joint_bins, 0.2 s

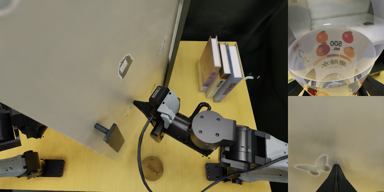R joints 78 71 79 -18 20 2, 136 -23 430, 52 84 -16, 85 -52 2, 0. L joints -63 61 69 -34 -49 -19, 243 195 367, 94 -19 -30, -21 -98 -3, 59. Camera -29 -41 855, 41 1 -91, 2 -100 0

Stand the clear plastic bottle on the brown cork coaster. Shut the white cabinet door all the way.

125 157 151 132 138 130 0 159 86 83 139 177 148 142
